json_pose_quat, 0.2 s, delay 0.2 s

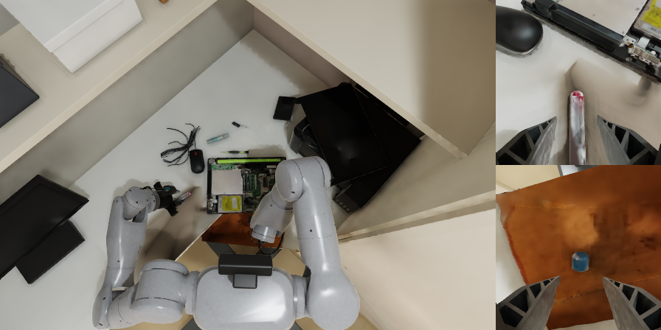R 229 -76 -36, 16 -4 -99, 27 96 0, 39. L 313 272 33, 31 -43 -85, -81 -59 1, 38. Camera 67 0 1232, 31 1 -95, 4 -100 1
{"right": {"position": [0.229, -0.076, -0.036], "rotation": [0.084, 0.134, 0.987, -0.010], "gripper": 0.039}, "left": {"position": [0.313, 0.272, 0.033], "rotation": [0.128, 0.858, -0.433, 0.245], "gripper": 0.038}}

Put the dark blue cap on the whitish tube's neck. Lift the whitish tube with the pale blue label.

{"right": {"rotation": [0.084, 0.133, 0.987, -0.009], "gripper": 0.038}, "left": {"position": [0.389, 0.248, 0.072], "rotation": [0.148, 0.839, -0.457, 0.257]}}
